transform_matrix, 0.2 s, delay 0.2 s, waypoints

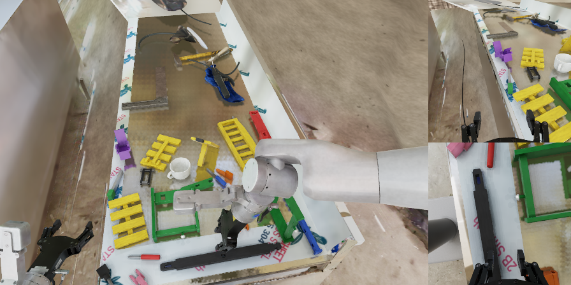R 394 15 61, 4 33 -94, 99 -11 1, 35. L 458 359 91, 93 -20 -30, -21 -98 0, 70. Camera 121 71 694, 68 -10 -73, -15 -99 0
right matrix: 0.099 0.994 0.042 0.394 0.936 -0.107 0.334 0.015 0.337 0.006 -0.942 0.061; gripper: 0.035
left matrix: 0.295 -0.205 0.933 0.458 -0.062 -0.979 -0.196 0.359 0.953 0.000 -0.302 0.091; gripper: 0.070

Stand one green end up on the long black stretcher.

right matrix: -0.028 1.000 0.005 0.367 0.940 0.025 0.341 0.019 0.341 0.014 -0.940 0.062; gripper: 0.036
